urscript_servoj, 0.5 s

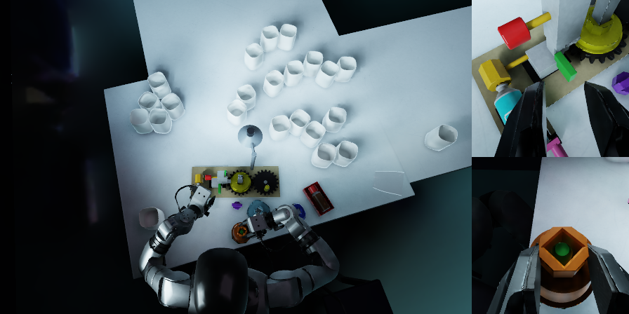R joints -25 -51 33 -13 23 4 70, 170 -43 92, -27 82 -51, 95 31 0, 34. L joints -27 41 -11 -34 -64 72 22, 299 76 95, 65 -42 -64, -54 -84 0, 30. Camera 77 -22 1150, 33 0 -94, -1 -100 0
servoj([-0.4448, -0.8885, 0.5691, -0.2184, 0.4047, 0.0780, 1.2242]) # right
rq_move(147) # right
servoj([-0.4651, 0.7235, -0.1912, -0.5885, -1.1149, 1.2556, 0.3867]) # left
rq_move(158) # left

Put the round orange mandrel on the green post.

servoj([-0.4324, -0.8395, 0.6012, -0.1289, 0.3469, -0.0055, 1.2227]) # right
rq_move(255) # right
rq_move(159) # left
